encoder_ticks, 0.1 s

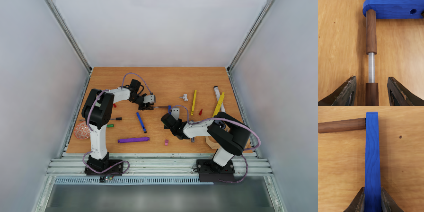R joints 53 99 37 8 29 45, 284 -70 23, 69 11 -71, 1 -99 -14, 14. L joints -19 122 77 -26 42 63, 375 50 35, -1 -71 -70, -100 0 1, 37. Camera -107 4 858, 51 0 -86, 0 -100 0
2652,3172,2469,2135,2382,2564,14,1826,3437,2920,1750,2530,2766,37

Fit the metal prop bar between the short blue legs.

2651,3171,2469,2135,2391,2558,0,1827,3434,2914,1759,2518,2764,38
